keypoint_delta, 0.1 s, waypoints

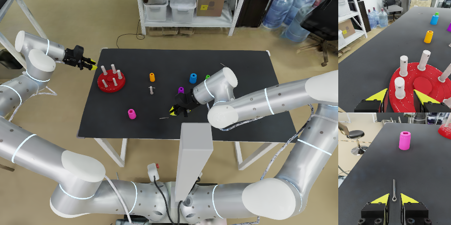R 9 917 530, -70 71 -9, -13 0 99, 14. L -463 855 825, 66 71 25, 36 0 -93, 35. Camera 969, -1 87 50, 100 1 0

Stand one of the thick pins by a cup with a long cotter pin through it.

R490511501499499504500499495 L510510511501500494499500502
